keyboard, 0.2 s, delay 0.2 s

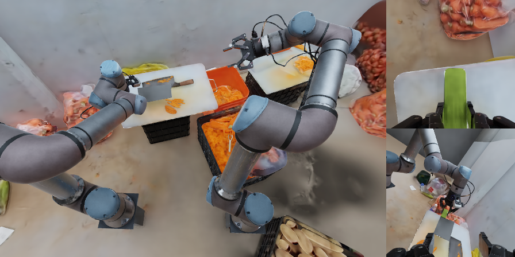R 149 632 689, -93 37 -6, -27 -55 79, 65. L -348 911 661, -7 98 18, -11 -19 98, 34. Camera 1441, 1 88 48, 100 -1 0

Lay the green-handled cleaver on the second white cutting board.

L> d39 r16 w16 i4 e1 l5 x34
